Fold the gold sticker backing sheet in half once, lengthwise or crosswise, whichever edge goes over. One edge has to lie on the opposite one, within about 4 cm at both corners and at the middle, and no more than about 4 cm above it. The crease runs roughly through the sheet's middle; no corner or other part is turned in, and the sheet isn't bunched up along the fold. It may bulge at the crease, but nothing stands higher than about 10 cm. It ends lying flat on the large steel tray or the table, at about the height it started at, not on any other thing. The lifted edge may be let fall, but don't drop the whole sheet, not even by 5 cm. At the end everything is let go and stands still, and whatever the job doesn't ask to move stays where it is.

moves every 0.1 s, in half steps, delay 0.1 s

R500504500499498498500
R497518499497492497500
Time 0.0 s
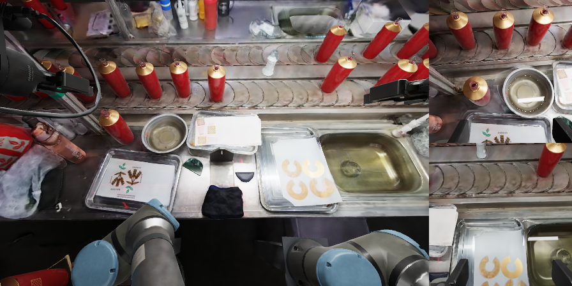C564 R597585321501589546600500498088 L418585328503588548600499494088

R494538496494484491500
R491560495491474488500
R488576492490464485500
R487592488484456483500
R485606480484450481500
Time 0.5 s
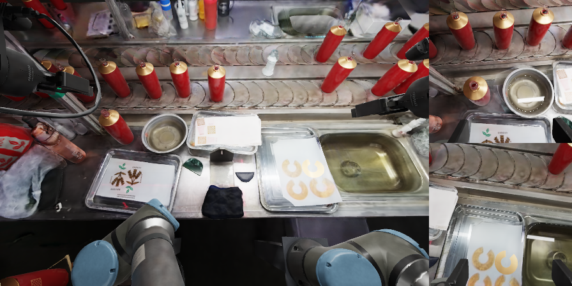C564 R595599319500592540598491520088 L418585328503588548600499494088

R486618476481446480500
R487624467482440481500
R489628461480436482500
R490632452478434483500
R492632447478434483500
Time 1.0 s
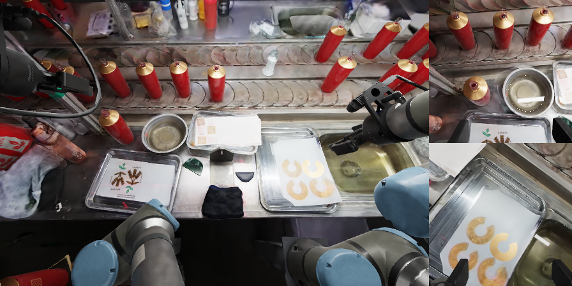C564 R593627311498597525575485564088 L418585328503588548600499494088

R493630440477432486500
R498626436478432489500
R499618434479436491500
R504610434480440493500
R504598436481444495500
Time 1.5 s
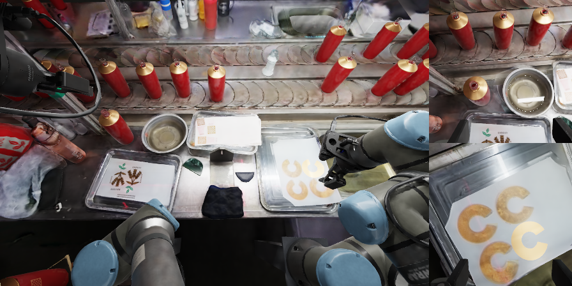C564 R592655297499600507532493594088 L418585328503588548600499494088

R506586439482450499500
R506572444485456500500
R507558452488464498500
R505542464491474499500
R503524480496484500500
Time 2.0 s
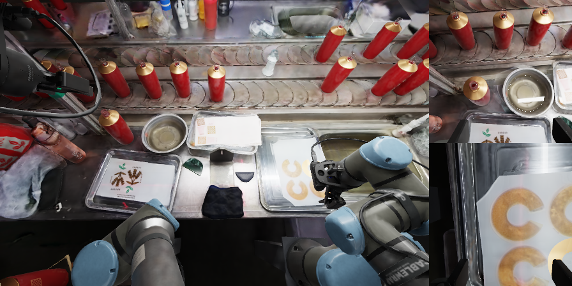C564 R594671285500600496500504600088 L418585328503588548600499494088

R501510491498494501500
R501504497
hold
hold
hold
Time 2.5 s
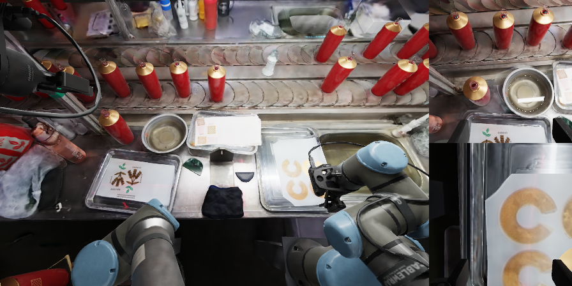C564 R594672284500600495497505600088 L418585328503588548600499494088

hold
R501508491500500500460
R500518485500500500460
R501520482500500500460
R500520485500500500460
R500518485500500500465
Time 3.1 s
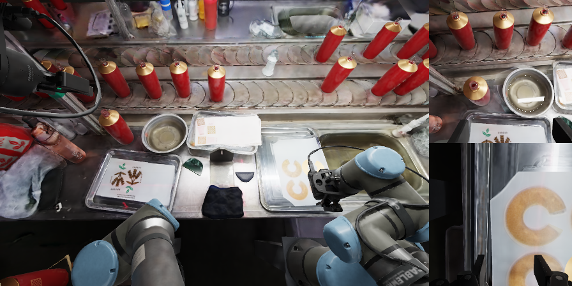C564 R594675281500600495497505600045 L418585328503588548600499494088

R499518487500500500475
R500514489500500500490
R499514492
R500514494
R499514496
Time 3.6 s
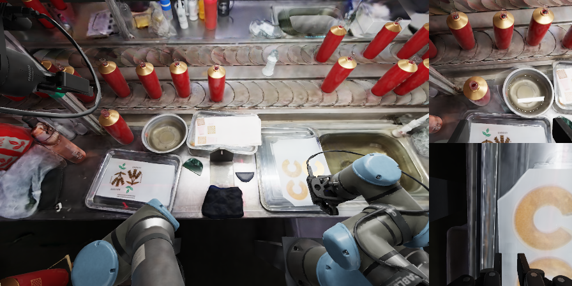C564 R594679279500600495497505600020 L418585328503588548600499494088

R500512496
R500512494
R499510496
R499508496
R499506498
